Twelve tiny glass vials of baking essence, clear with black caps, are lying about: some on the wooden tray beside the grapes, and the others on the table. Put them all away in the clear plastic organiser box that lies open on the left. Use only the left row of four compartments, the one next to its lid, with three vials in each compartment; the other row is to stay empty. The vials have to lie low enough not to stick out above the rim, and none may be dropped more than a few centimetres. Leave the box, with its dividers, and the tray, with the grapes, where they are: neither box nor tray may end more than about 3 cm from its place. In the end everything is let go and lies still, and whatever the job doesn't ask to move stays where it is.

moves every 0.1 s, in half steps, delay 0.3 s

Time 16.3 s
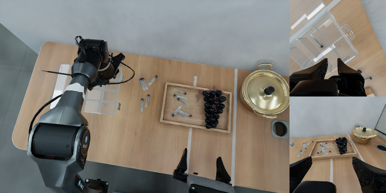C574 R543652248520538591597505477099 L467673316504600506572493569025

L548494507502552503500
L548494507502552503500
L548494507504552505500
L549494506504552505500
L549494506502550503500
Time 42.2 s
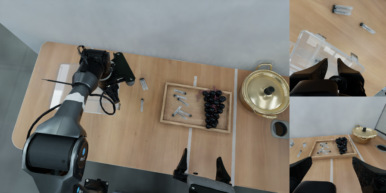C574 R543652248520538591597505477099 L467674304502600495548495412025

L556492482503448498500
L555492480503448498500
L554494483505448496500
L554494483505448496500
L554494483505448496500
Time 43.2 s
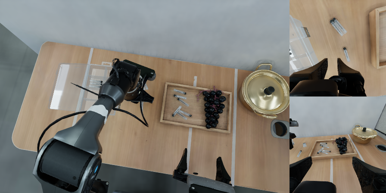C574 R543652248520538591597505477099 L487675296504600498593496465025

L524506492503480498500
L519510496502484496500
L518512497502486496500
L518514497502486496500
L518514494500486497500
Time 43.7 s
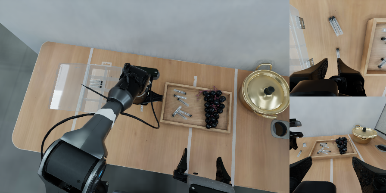C574 R543652248520538591597505477099 L493676294504600500599496485025

L516510495500490497500
L515504497500494497500
L513502498
L512500499
L510500497
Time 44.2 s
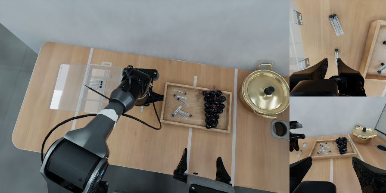C574 R543652248520538591597505477099 L494678294504600501600496493025

L510500497
L506500498
hold
hold
hold
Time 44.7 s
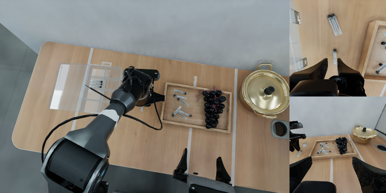C574 R543652248520538591597505477099 L496679293505600501600495494025

L503516500
L506532501
L506540501
L503538500
L501528502
L501520502
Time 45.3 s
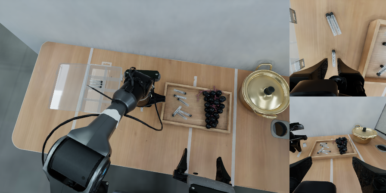C574 R543652248520538591597505477099 L496682293506600501600494494025

L501512502501500502490
L500506500501500502490
L500504500501500502485
L498502501500500500490
hold
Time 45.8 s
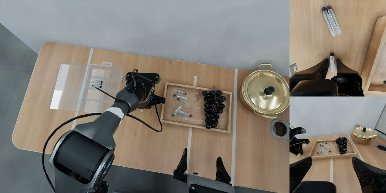C574 R543652248520538591597505477099 L497686293506600501600494494019

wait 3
L497500500
L498498501
L497476500
L498454501
L498424501
L500398503
L500418503
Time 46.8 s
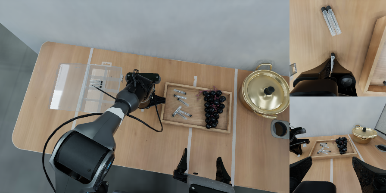C574 R543652248520538591597505477099 L497686293506600501600494495008

L498450501
L499476498
L499482498
L498484501
L500490503
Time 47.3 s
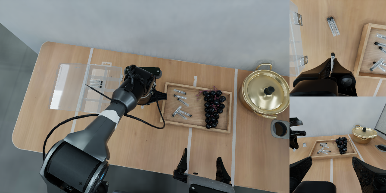C574 R543652248520538591597505477099 L497675294505600501600495495008

L501496502
hold
hold
L482496513500486500500
L463494524500474500500
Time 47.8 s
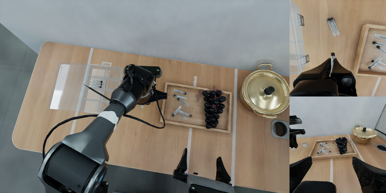C574 R543652248520538591597505477099 L497673294506600501600494494008

L449494535502460499500
L443496537502450499500
L443498537500448500500
L443498537499446498500
L442502535499446498500
L442504535499446498500
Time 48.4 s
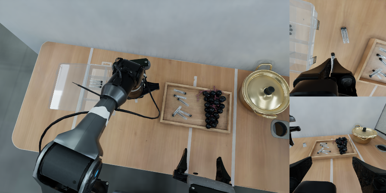C574 R543652248520538591597505477099 L490671300506600504599493514008

L443506534497446500500
L443506534497446500500
L443508534499446498500
L442508535499446498500
L442510535498446497500
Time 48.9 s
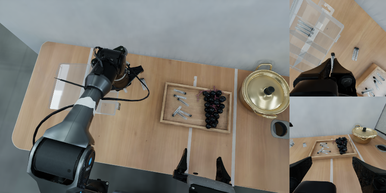C574 R543652248520538591597505477099 L478669308505600508587492549008

L442512535498446497500
L442512532498446497500
L443512534498446497500
L445512533498444497500
L443514534498444497500
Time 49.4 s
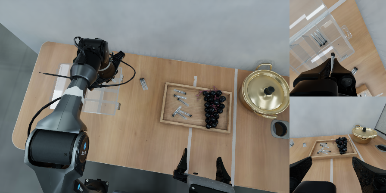C574 R543652248520538591597505477099 L466669317503599510564490576008

L446514532498444497500
L448514530499446496500
L461518521498456497500
L473522514498466497500
L486532505493480498500
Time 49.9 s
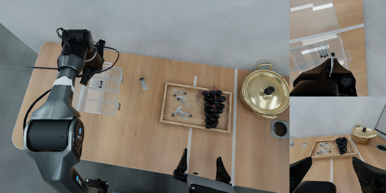C574 R543652248520538591597505477099 L454670326501599512532488594008

L496538501492488499500
L499544498492494499500
L500544497490496500500
L499542498492496499500
L499538498494496499500
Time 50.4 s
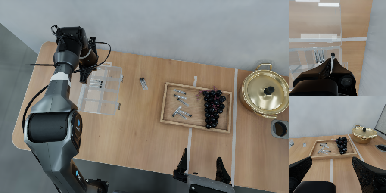C574 R543652248520538591597505477099 L450673328500599511515490598008

L500532500
L500530500
L499532498
L499530498
L499528498
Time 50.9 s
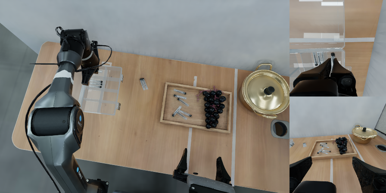C574 R543652248520538591597505477099 L450678328500600506515494599008

L500528497
L500526497497498500505
L500522497497498500505
L500520497
L499518498
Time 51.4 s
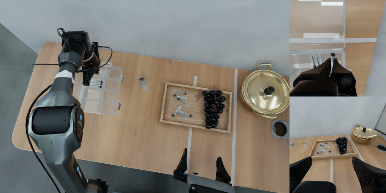C574 R543652248520538591597505477099 L450681328500600507515493599008

L499516498
L500516497
L499514498
L499510498
L499506498
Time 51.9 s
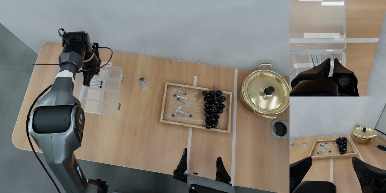C574 R543652248520538591597505477099 L450682328500600506515494599012

hold
hold
hold
hold
L500480500
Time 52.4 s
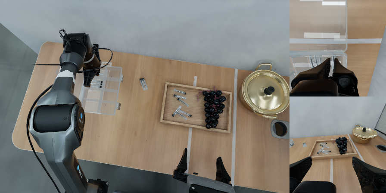C574 R543652248520538591597505477099 L449683328500600505514495599012

L500462500
L500438500507500500500
L501416502513500501500
L512430499513512501500
L524458492506524501500
L551484482498538501514
L577494476497548502514
L569492482498538501507
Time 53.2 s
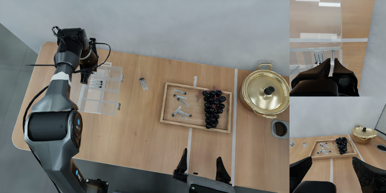C574 R543652248520538591597505477099 L449673329500599512515488598012

L571490483498538501500
L576490482498542501500
L560490484498534501500
L569492482500538503500
L575492480500542503500
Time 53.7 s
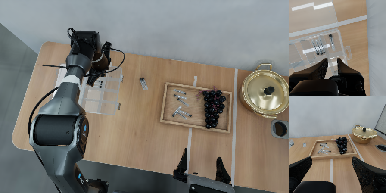C574 R543652248520538591597505477099 L461674325502600509538491592025

L561492482501536502500
L566492482500540500500
L573492481500542500500
L559492486501536502500
L569494482501538502500
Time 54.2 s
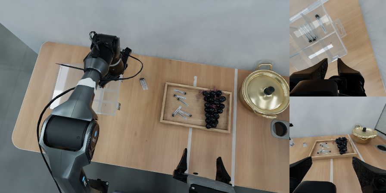C574 R543652248520538591597505477099 L474674321503600507559493580025

L571496483498540501500
L560496484498536501500
L558498485498534501500
L553498488500530500500
L551498488498530501500
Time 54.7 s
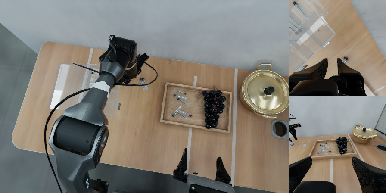C574 R543652248520538591597505477099 L487674317504600506577493564025

L546496489498526501500
L534496492498520501500
L524502492498518501500
L518506494498518501500
L515510494498518501500
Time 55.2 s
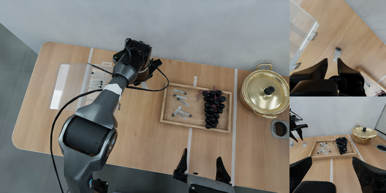C574 R543652248520538591597505477099 L496675315505600505587493550025

L515512494500516500500
L517514493498516501500
L517516493500516500500
L515510494500514500500
L512506496500510500500
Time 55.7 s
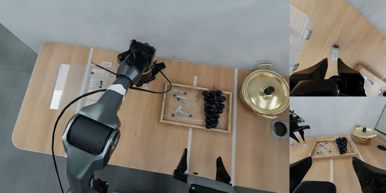C574 R543652248520538591597505477099 L498677314505600503591495542025

L509502499500508500500
L509500499500506500500
L509498499
L509498499
L507498500
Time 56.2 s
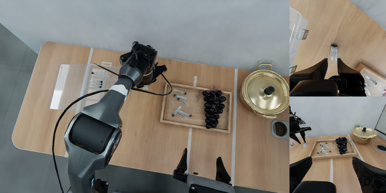C574 R543652248520538591597505477099 L499679313505600502592495538025

L504498499
hold
hold
hold
L506502491502500499489
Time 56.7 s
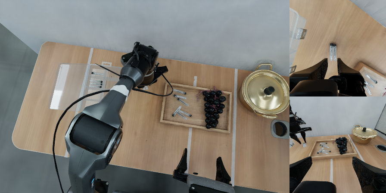C574 R543652248520538591597505477099 L500679313505600502593495536025

L511506482502500499489
L514510472500498500493
L515510467
L514510468
L514510468
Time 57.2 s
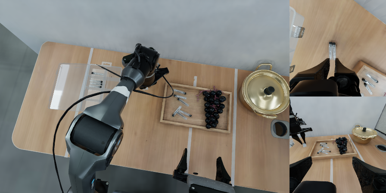C574 R543652248520538591597505477099 L501680311504600502594495535015

L507512480
L503512490
L498514501
L494516505
L492518506
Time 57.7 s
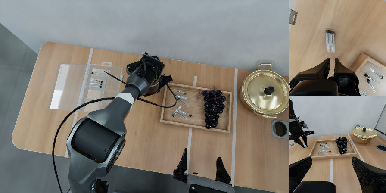C574 R543652248520538591597505477099 L504683305504600502594495535014

L490518507
L487514512
L484510519
L481504529
L481500531
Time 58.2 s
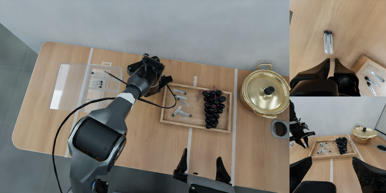C574 R543652248520538591597505477099 L504685306505600502594495535014

L480500530
L480500527
L482502516
L485502506
L488506501
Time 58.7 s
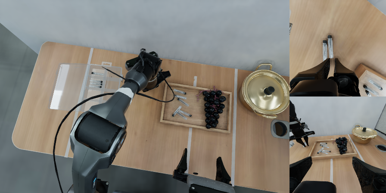C574 R543652248520538591597505477099 L503686312506600504593493535014

L490508497
L490508497
L490506500
L489504498498498501492
L490504497498498501492
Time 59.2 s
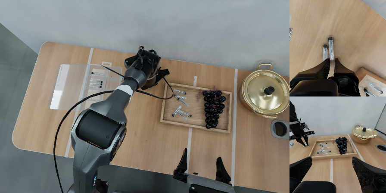C574 R543652248520538591597505477099 L502686313505600504593494535014

L490504497
L490504497
L490504497
L490504497
L493502498
L495500496
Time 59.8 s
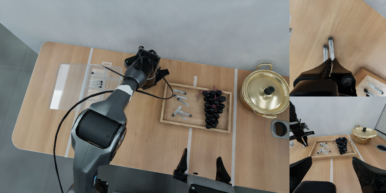C574 R543652248520538591597505477099 L501686313505600504593494535008

L498478497
L499456498
L499426498503500500500
L504398505508500497500
L506416508509500496500
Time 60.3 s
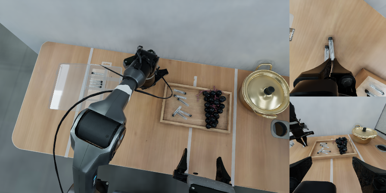C574 R543652248520538591597505477099 L500686313504600502593495536008

L506448508508500497500
L505476506
L505484506
L505484506
L505484506
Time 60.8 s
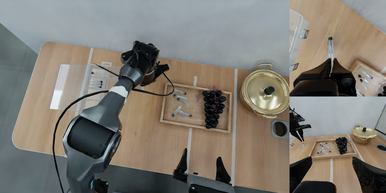C574 R543652248520538591597505477099 L500675313505600504593494536008

L505486506
L505490504
L503494500
hold
hold
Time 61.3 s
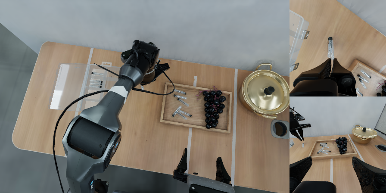C574 R543652248520538591597505477099 L500673313506600505593493536008

hold
hold
L479500505500488500500
L457498512499474498500
L439496518499462498500
L429496517499456498500
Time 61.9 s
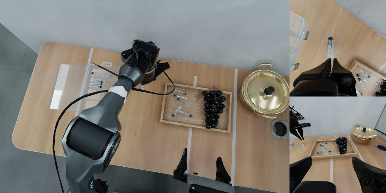C574 R543652248520538591597505477099 L501673314506600506593492536008

L426498514499454498500
L428498513499454498500
L428500513499454498500
L429500515499454498500
L429502515499454498500
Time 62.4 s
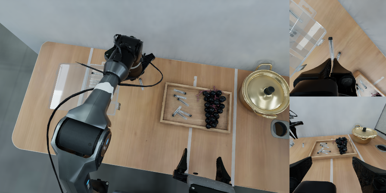C574 R543652248520538591597505477099 L487671319505600508579491561008

L429504515499454498500
L430504516500454497500
L430504519500454497500
L431506521500454497500
L429508522500454497500
